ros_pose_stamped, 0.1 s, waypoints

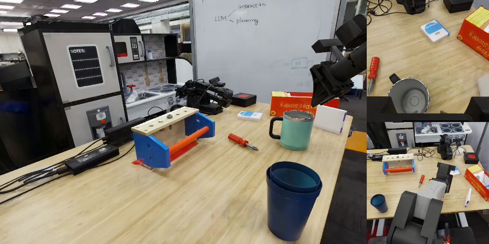R 303 -143 151, 66 -31 -68, -42 -91 0, 35. Camera 238 587 342, 61 -71 -36, -77 -64 -5
pose: {position: {x: 0.3026, y: -0.1426, z: 0.1508}, orientation: {x: 0.895, y: -0.199, z: 0.389, w: 0.086}}
gripper: {position: 0.0354}

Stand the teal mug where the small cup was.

pose: {position: {x: 0.3179, y: -0.1486, z: 0.1159}, orientation: {x: 0.898, y: -0.198, z: 0.385, w: 0.085}}
gripper: {position: 0.0357}
